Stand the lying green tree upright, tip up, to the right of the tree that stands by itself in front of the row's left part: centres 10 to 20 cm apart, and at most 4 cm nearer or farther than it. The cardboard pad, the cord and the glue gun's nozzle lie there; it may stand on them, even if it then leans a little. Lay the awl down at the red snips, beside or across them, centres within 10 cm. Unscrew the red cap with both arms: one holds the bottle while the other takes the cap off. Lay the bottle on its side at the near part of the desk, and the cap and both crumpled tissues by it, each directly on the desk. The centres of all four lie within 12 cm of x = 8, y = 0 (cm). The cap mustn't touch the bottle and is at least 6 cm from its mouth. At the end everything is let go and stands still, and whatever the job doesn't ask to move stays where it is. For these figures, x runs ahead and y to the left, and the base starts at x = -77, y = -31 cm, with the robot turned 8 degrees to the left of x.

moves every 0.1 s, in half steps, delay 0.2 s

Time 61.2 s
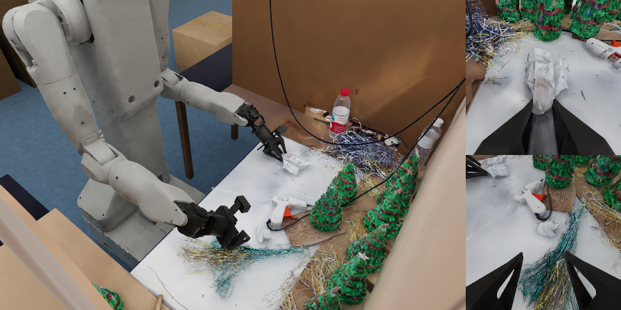C543 R505711395561572534548502412071e395689450 L550726486564554444434499424029e423698573 E500538

R502500496
hold
hold
hold
hold
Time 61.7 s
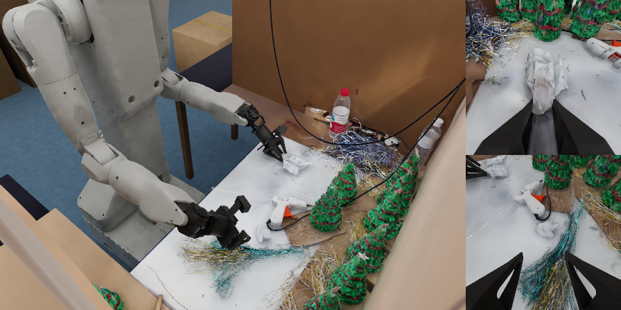C543 R506710394561572534547501412071e396689450 L550726486564554444434500424029e423698573 E500538

hold
R514514505 L500500500500500500540
R528524512 L500500500500500500540
R549546524 L500500500500500500536
R565558535e531490505 L500500500500500500516
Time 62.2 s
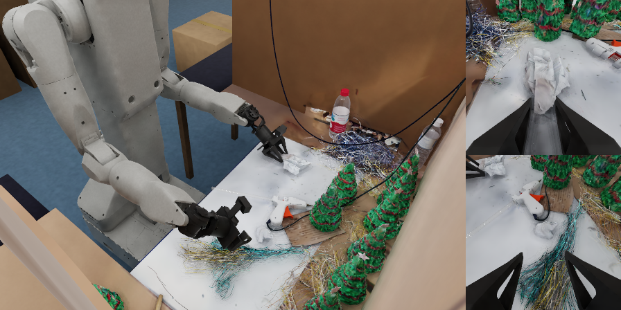C543 R508712394562572532546500411071e397689451 L550726486564554444434500424059e423698574 E500538

R564558538e531488502 L490492510500500500506
R551548530 L478482518
R536534516 L457468536
R528528515 L443460551
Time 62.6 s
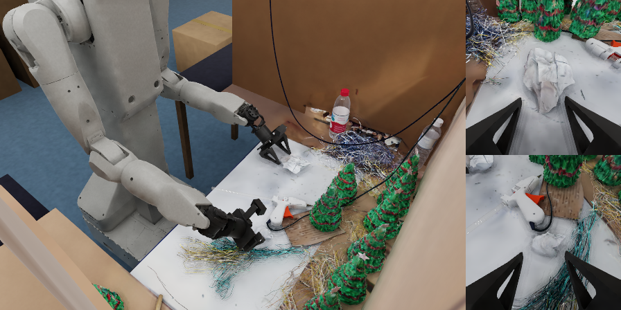C543 R519723400561572533547500412071e402687452 L549724486564553444434500425074e421698575 E500538

R514516509500500500495 L449466549
R506506505500500500495e493500487 L461478538
R500502503501500502490e489502485 L480490517
R496502498501500502490 L493494507
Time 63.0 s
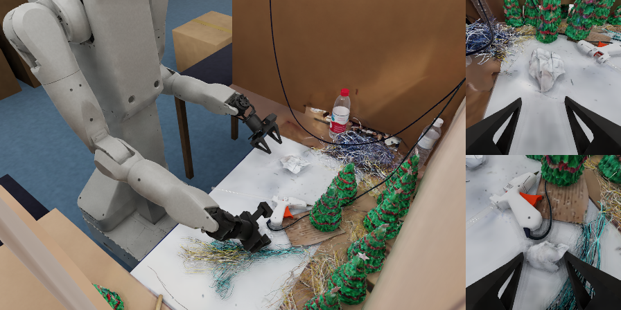C543 R524727402562572533547500412066e405686452 L539719495564554445435501424074e413697581 E500538

R492502486500502500490 L501496502
R493502490500500500490
R496502498501500502490
R498502501501500502490
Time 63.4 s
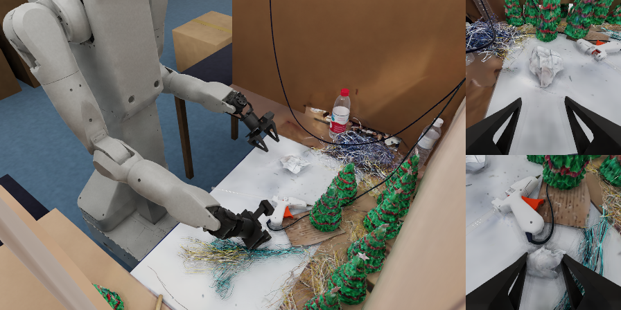C543 R524726402562571533547500412050e405686452 L539718495564554445435501424074e412696583 E500538

R498502501500500500490
R500500500500500500490
R500502500500500500490
R500500500500500500490
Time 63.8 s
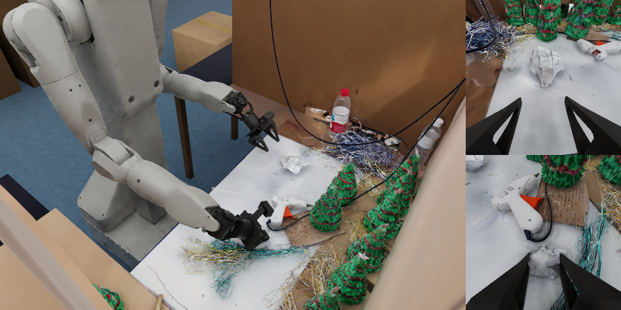C543 R523726402562572533547501412043e405686451 L539718496564554445435500424074e412696583 E500538

R500502500500500500495
R496484501500500500495 L512502521494494495500
R491468501500500500495 L525502541489486488500
R486442508499502498505 L546508578483474480510
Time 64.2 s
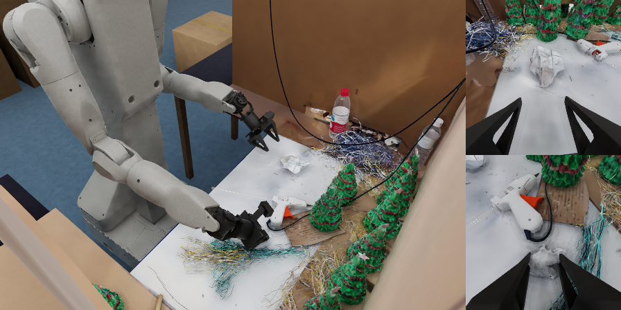C543 R523726402561572533547501411043e404686451 L540716496565552444435500424074e410696583 E500538

R483430514499504496500 L552520593478468476510
R487444547496510488500 L566520598479468481506
R491466573496516481500e448536575 L574514592482472486500e517504500
R498492610499520478500e440540609 L583500581485476486500e538506502
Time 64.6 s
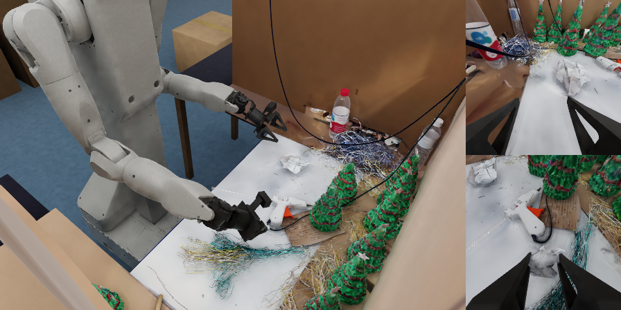C543 R521713403565570529543497410042e400689456 L552717514582533453451498413083e408696581 E500538

R502506634502520479500 L592490580487478485500
R506510629502522482500 L597468553496470484500
R510506631504520485500e456514613 L594450518504462485500
R506504584504512492500e461510545 L557456484502480489500e544508459
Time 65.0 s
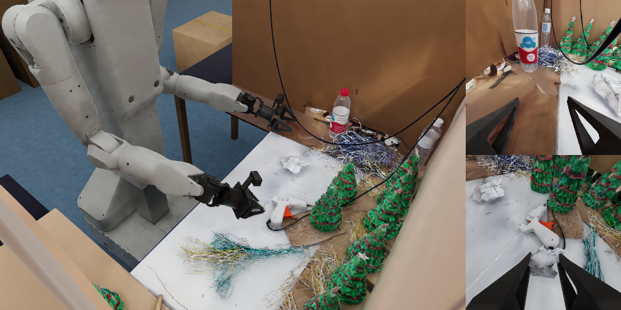C543 R521712423578560516528489405042e391694473 L569716532593522469469495405083e414697578 E500538

R505502573506508498500 L539460472501486492500e536504464
R497502517501510502500e481504501 L516488491503492498500e515502487
R506502557506510501500e481504521 L526484496505484497500
R505502555506504501500e480504507 L519484492502490496500e517502476
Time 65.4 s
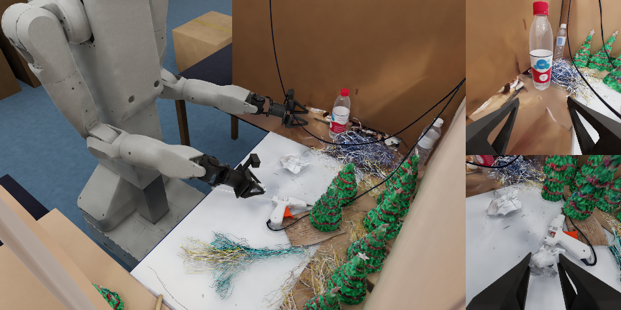C543 R523713437581557510519491402042e385696485 L578708530597516482482499402083e421698571 E500538

R496506522e481504491 L512490489e511500485
R505508541505504504500 L500500490
R505506521502506503500e493502497 L496506498e498500501
R504498516e491502484 L496506498e498500501
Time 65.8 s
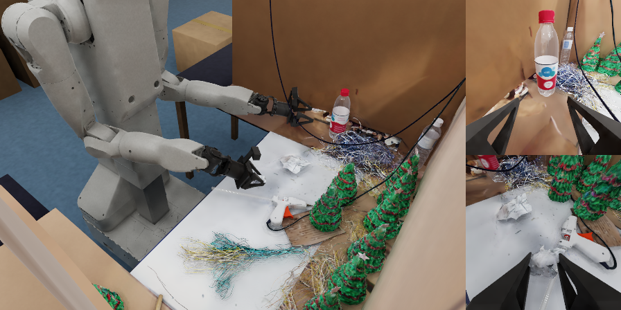C543 R524715446580559511517495402042e382696486 L581705529598514487487500401083e424698568 E500538

R509504550508502504500 L496506498
R503508528502506506500e496500501 L498504497e500500507
R511516543503506505500
R510512537e497502495 Le500500503
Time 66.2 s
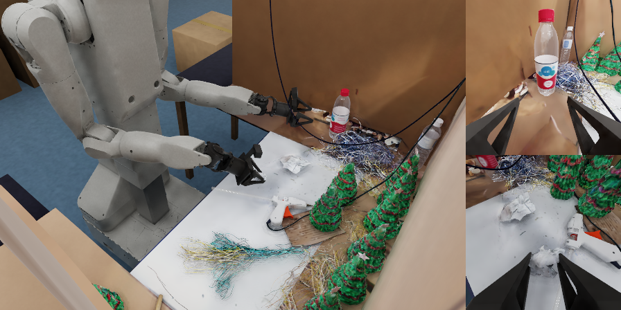C543 R525716452579561508513497401042e381697486 L581705529598514487487500401083e423698569 E500538

R510524535505504504500 L501502504
R506516523e500502493 Le501500502
R510530517
R514536520
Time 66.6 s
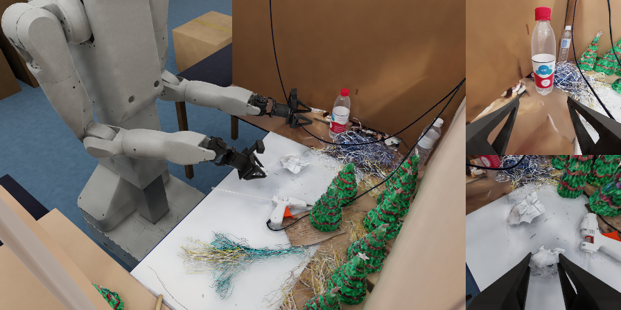C543 R527719460578562510512501401042e381696486 L581706528598515486486500401083e423698569 E500538

R511538512
R505530511e497502485 Le508500519
R505512507e497502482 Le507500520
hold
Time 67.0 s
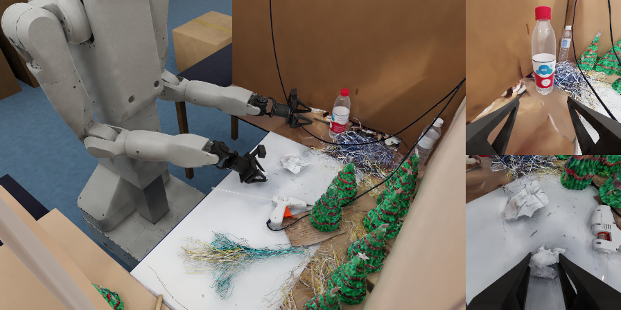C543 R529726462578562510511502401042e381696486 L581706528598515487486499401083e423698570 E500538

R500500493
R501500494
hold
hold
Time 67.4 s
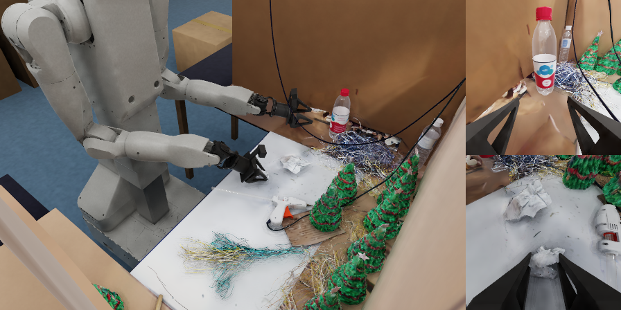C543 R529726464578561511512502401042e381697485 L581706528598514486486500401083e424698571 E500538

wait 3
R500500500500500500522 L516502496
R500500500500500500522 L531502492
R500500500500500500514 L561500486
Re495502479 L585492481
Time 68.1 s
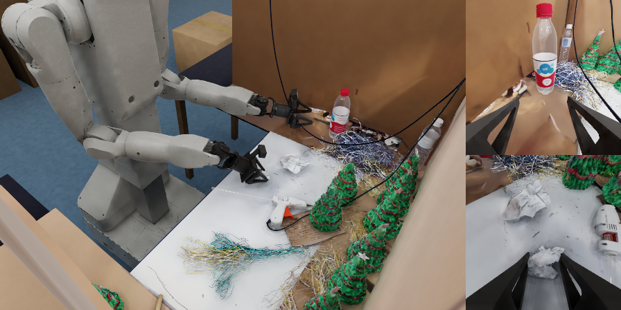C543 R529726464578561511512501401061e381697484 L582708528598516486486500401083e427698570 E500538

R484486499e480504475 L595490478
R466474490 L595490478
R439450490 L579492483
R419442494 L565494488
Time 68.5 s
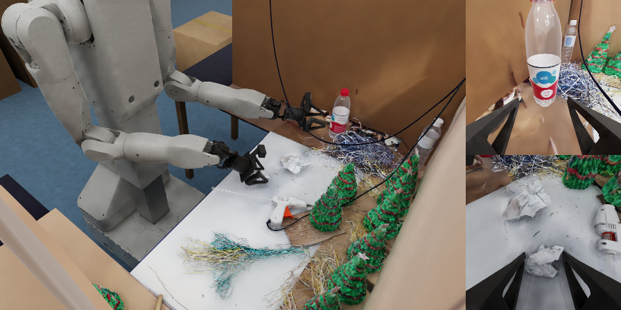C543 R527723462578561510512501401062e378697482 L598709525598515487487500401083e440697566 E500538

R424452498 L553496492
R442468498 L547502493
R471484504 L529498496500500500460
R489496505 L515492497500500500460
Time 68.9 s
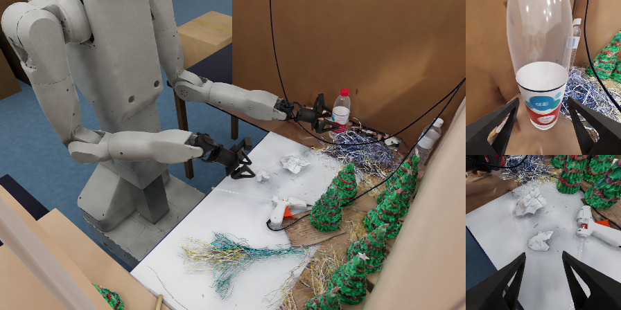C543 R514714460578561510512500401062e368698480 L608710523598515487487500401083e450695563 E500538

R497498507 L505492497499502498460
R499498506 L502496499502502499460
R497498507 L503496500502500499460
R499498508 L503496500500500500460
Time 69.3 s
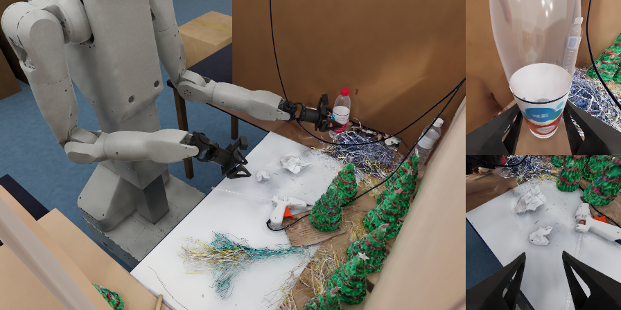C543 R513714460578562510512500401062e366698480 L610709523598515487487500401060e453695562 E500538

R500498503
hold
hold
hold
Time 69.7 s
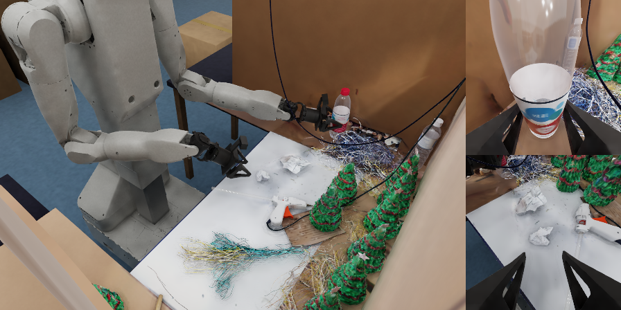C543 R512713461578562510512501401062e365698480 L610709523598515487487500401060e452695562 E500538

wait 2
R497494502502496496500 L492492499
R492486503505494494500 L483484497
R487474502512488486500 L461476504507508490490
R481466501517486483500 L442480512516516484490
R477466499517486483500 L427498525527526476490
R486482500509492489500 L451508531523518484490
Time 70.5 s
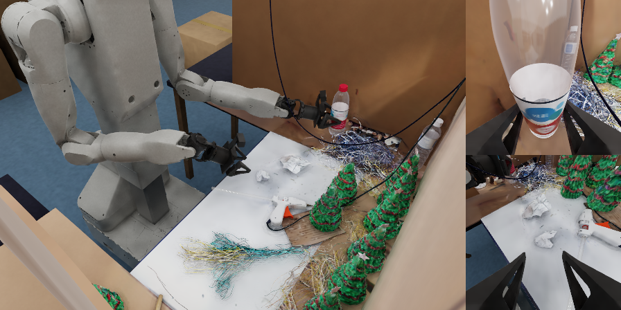C543 R511708462582553521520508402062e363698478 L605703522598510482481505402060e449696567 E500538

R487480502509490489500 L450506541526520479490
R483470507516486484496 L440494536531528471490
R486478505512490489500e492500506 L449494525524524478490
R487482495509492489500e493500507 L442514539528522480490
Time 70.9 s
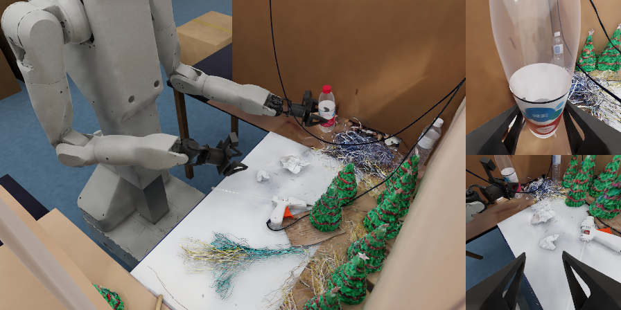C543 R508702463584542534530515406061e360698476 L594701526594497466468526409060e441695584 E500538

R484472504514486485500 L430508540533528477490
R490476510512490489500 L441504530526522481490
R488480504510492490500 L441518548528520487490
R491486501507494493500 L455506527519516489490
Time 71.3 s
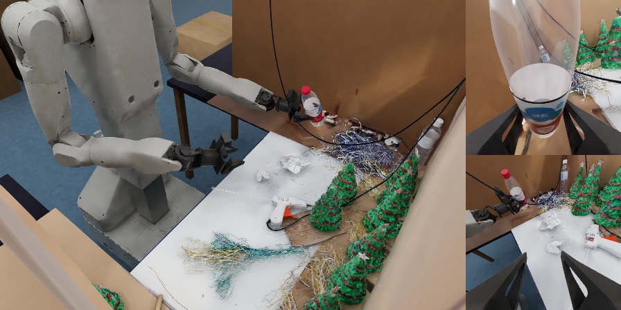C543 R505697462585533542537520409058e358698475 L582704533587494450459548422060e436692602 E500538

R487478499511490487500 L438504530525520487490
R492488499507494493500 L450508523520514490490
R488480501511490487500 L433510526525520490490
R491490501507494493500 L450510523520516493490
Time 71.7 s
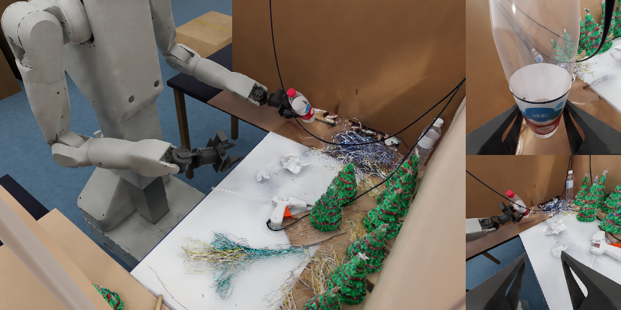C543 R503692463584523549544523413058e357698475 L572705538580494440456562435060e431686615 E500538

R491490504507494493500 L431502503526520489490
R492494499507496495500 L412498480532524487490
R494496499505496497500 L398486443534526486490
L400488426532522489490
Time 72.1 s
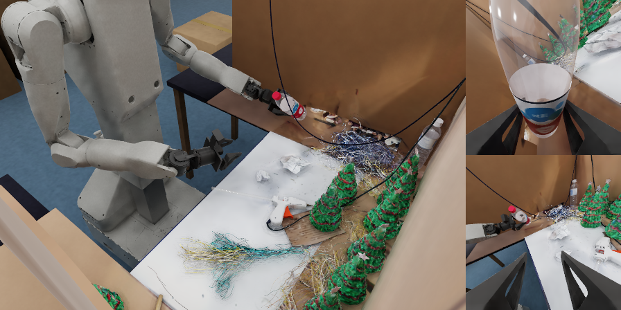C543 R501689464583516554549524416058e357698475 L560705539571500430454576454060e427681625 E500538

R500504500 L422482405526516484490
L443474396519510479490
L474476385513502471490
L499468378506498464490
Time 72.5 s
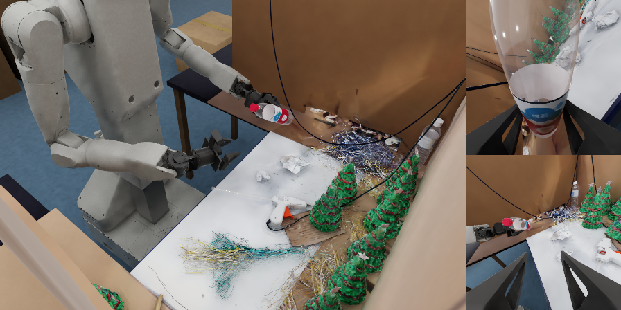C543 R501689463583515554550525417058e357698474 L543705522563510423458588478060e425679628 E500538

L512468369502494462490
L520472373502492462490
L517480421499494478490
L516482444498496484490
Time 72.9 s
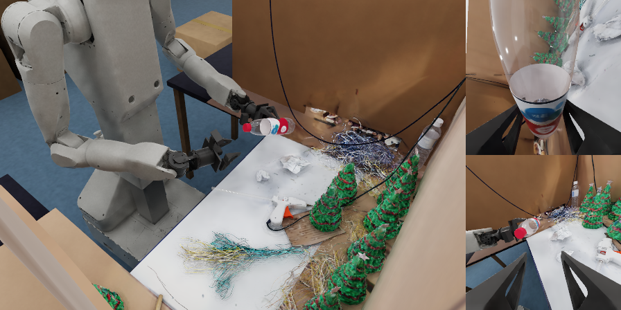C543 R501689463583515554550525417058e357698474 L542700498566498425483597482060e429685617 E500538

L512490452500494483490
L506498461502498489490
L501492477
L502494499
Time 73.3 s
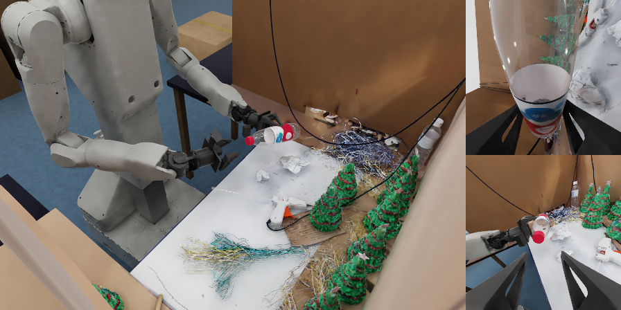C543 R501689463583515554550525417058e357698475 L544699487566491426493598482060e433690608 E500538

hold
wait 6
R511504509
R526506518
R543510533
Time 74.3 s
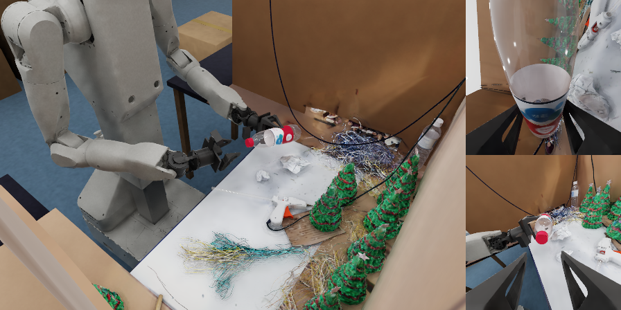C543 R501689463583515554550525417058e358698475 L544698487567491426493598482060e433690606 E500538

R560506546
R554502537
R540500525
R529502513
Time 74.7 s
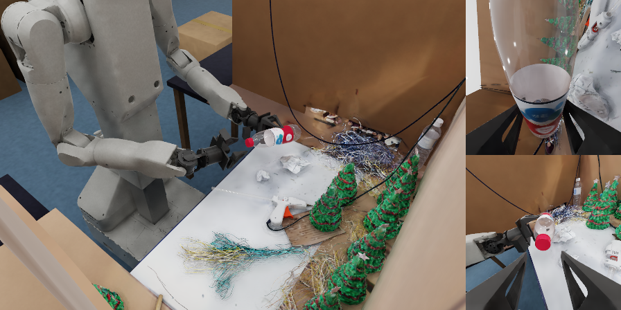C543 R509692471582516555550525417058e362698477 L544698487567491426493598482060e433690606 E500538

R525504511
R516502506500502500460
R508496501499500498460
R503496500499500498460
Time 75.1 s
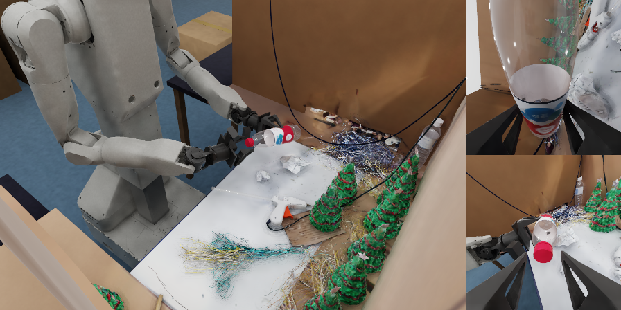C543 R514693473583516554550525417045e366698478 L544698487567491426493598482060e433690606 E500538

R503498500500500500469
R502498499500502500469
R502498499500502500469
hold
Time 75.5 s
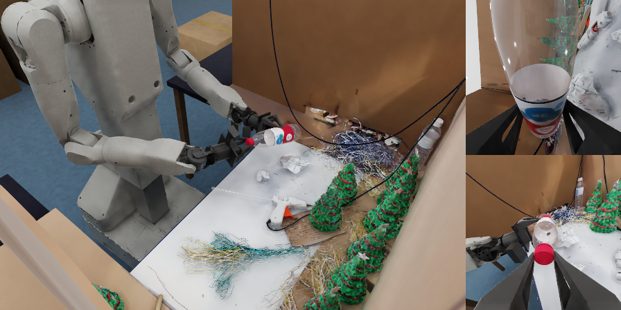C543 R514693473583515554550525417032e367698478 L545698488567491426494598482060e434690607 E500538

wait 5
R502500499490498493490 L500502500506500505490
R502500499481496487490 L500504497514502509490
R499500498464492477490 L499502498526506516490
R496500498455490471490 L496504498532508521490
R497498500449488467490 L497500500535508521490
R496500498449488467490 L499498498535508521490
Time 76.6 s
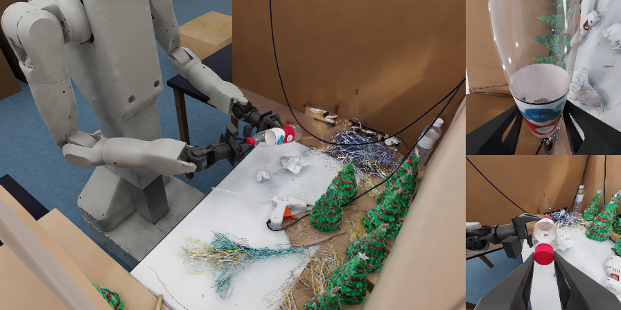C543 R514693473583515553554500416032e365698474 L545699488565510425483598498060e437688610 E500538

R496496495451488469490 L499496496535508521490
R495496494451490469490 L501494494534508520490
R491496494451490469490 L499494496532508521490
R489496495452488468490 L502494496532508521490
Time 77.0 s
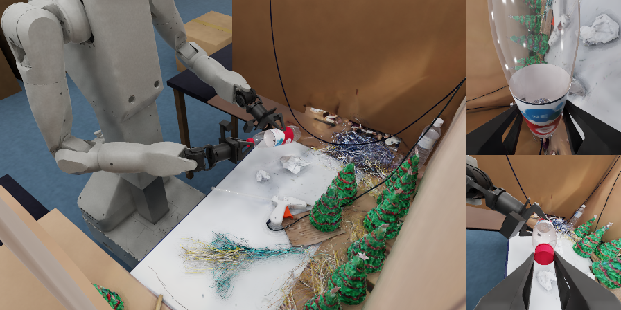C543 R514693473583516553555459427032e363697464 L544701488557540428467591524060e447685614 E500538

R491496494452488468490e490494465 L501492494532508521490
R492496496451488469490e493494470 L503490493534508520490
R493498497461490476490 L504488495526506516490
R496496501470492482490 L505486494518504512490
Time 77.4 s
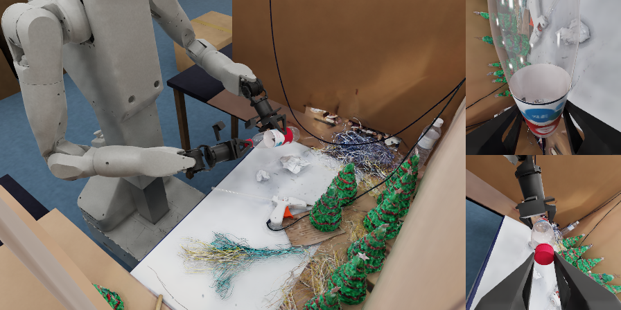C543 R513693472583516553546426450032e360696457 L543702489545565439454575547060e459682613 E500538

R485498493484494492490 L505492494508502504490
R476502490494496499490 L501498494
R464500481 L502498496
R456500480
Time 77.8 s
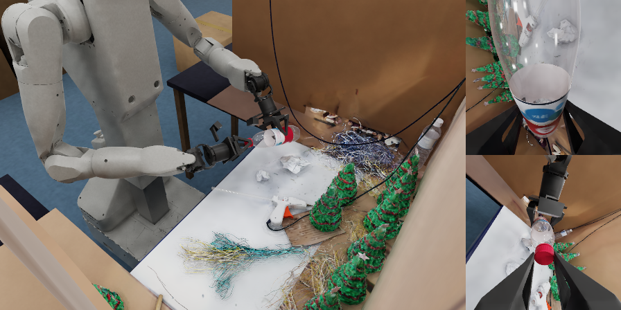C543 R512691470583514553539417461032e359695454 L544700488540572444452569555060e466680611 E500538

R461504484
R471504484
R483506493
R490504500
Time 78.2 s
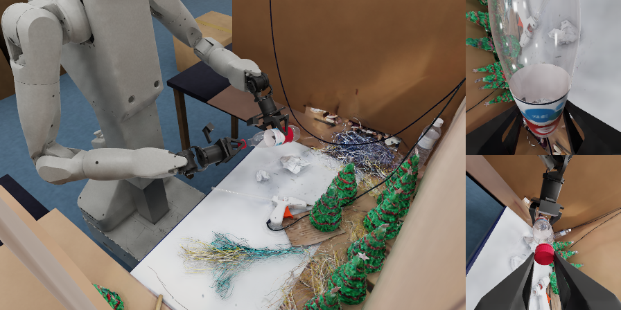C543 R506690467583515554540417461032e354695452 L543701488540573444452569555060e466680611 E500538

R494506502
R494504502
R494504502
R496504501
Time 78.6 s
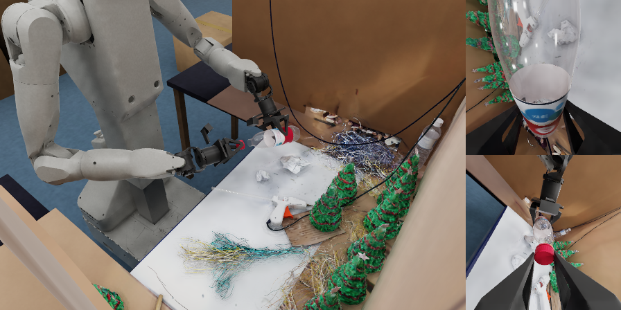C543 R506690467583515554540417461032e353695451 L544701488540573444452569555060e466680611 E500538

R497504500
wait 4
R521502485497512507490 L494506502507496503490
R541502471496524515490 L488512504512492503490
R561500458496534522490 L478520504522486506490
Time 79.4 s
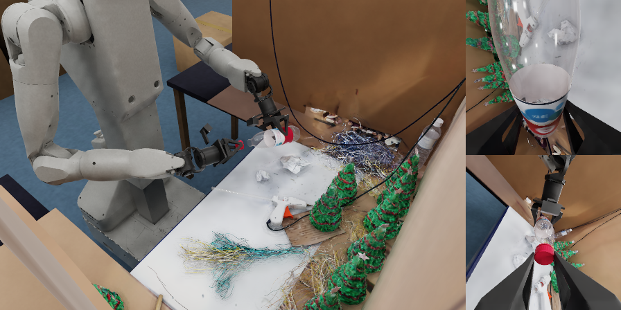C543 R505692466583517552542418461032e354695452 L543701488540573445451568554060e467680610 E500538

R576486458498538524490 L472524505527482507490
R582486456497538527490 L467522499527482507490
R582490456495536528490 L470518499526480506490
R580500460493532535490 L474524502525482504490
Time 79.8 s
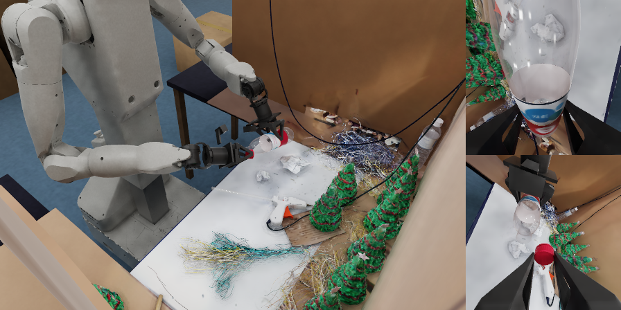C543 R517693457589536529546425452032e364695455 L538708491541584465440553560060e469681606 E500538

R577506469495528541490e618486506 L474530502521486505490
R570510484494518546490e620478492 L479544508512492503490
R560510498497508544490 L481554511
R544504500497502530490 L488540511
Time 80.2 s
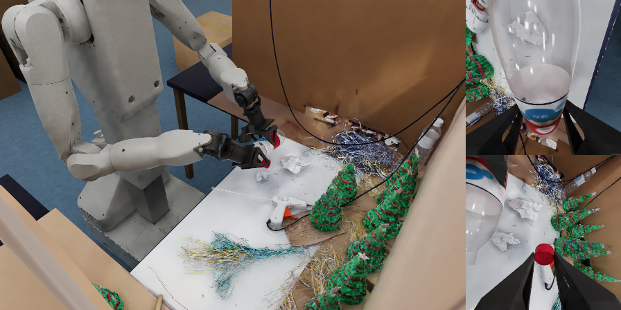C543 R529698450577563511557439446032e382693455 L532714492540590482433543560060e470682602 E500538

R536510499498498531490 L487536509
R520514500499498526490 L494516502
R527526510498494538490 L497516500
R533528518498492546490 L498512501
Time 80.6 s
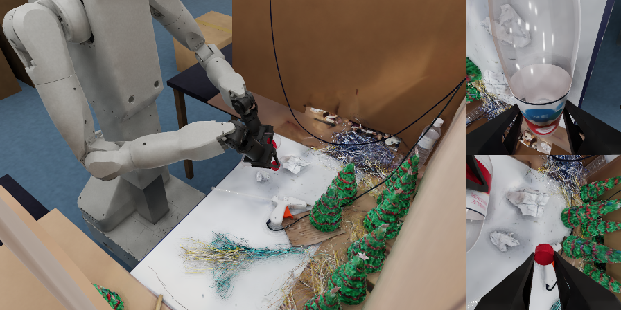C543 R535703451559580512572455448032e399688451 L530721493540590483432542560060e468683603 E500538

R541540520498490558490e626428481 L497510502
R549538517497492544490e615434496 L497504502
R550546518499494533490e597442509
R542554521499498516490
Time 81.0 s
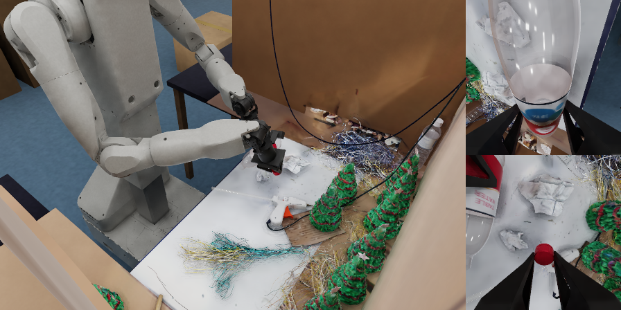C543 R539712454531594514585479452032e413680448 L530722493540590483432542560060e467683602 E500538

R532560524
R517556520
R506546515
R503522508
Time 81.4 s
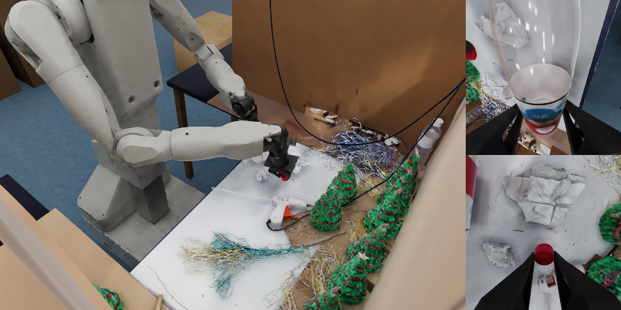C543 R545723457524596513587485453032e424674451 L530722493540590483432542560060e467683602 E500538

R505504506e505494494
R505496504e506494491
R506494498
R505496494
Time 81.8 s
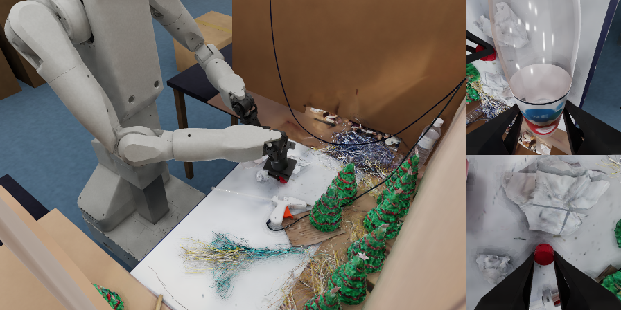C543 R545726461523596515588486454032e424675453 L530722493540590483432542560060e467683602 E500538

R504496495
R503498498
hold
hold
